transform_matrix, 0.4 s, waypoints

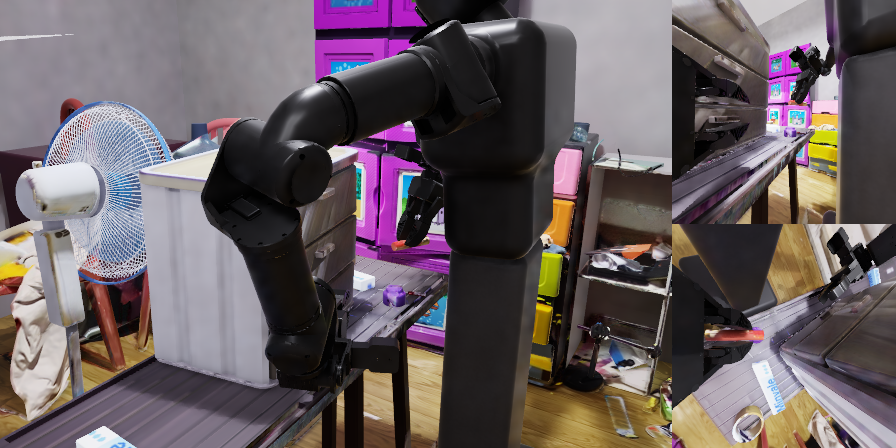R 195 -91 147, 22 41 -89, 89 -46 1, 21. L 202 181 93, 34 -94 0, 0 0 -100, 34. Camera -286 998 540, 50 -82 -29, -85 -52 0
right matrix: 0.406 0.887 0.221 0.195 0.787 -0.462 0.410 -0.091 0.465 0.007 -0.885 0.147; gripper: 0.021
left matrix: -0.941 0.003 0.339 0.202 -0.339 0.002 -0.941 0.181 -0.003 -1.000 -0.001 0.093; gripper: 0.034

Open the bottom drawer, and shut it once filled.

right matrix: 0.405 0.887 0.221 0.195 0.786 -0.462 0.410 -0.091 0.466 0.008 -0.885 0.147; gripper: 0.000
left matrix: -0.944 0.000 0.330 0.210 -0.330 -0.003 -0.944 0.168 0.001 -1.000 0.003 0.080
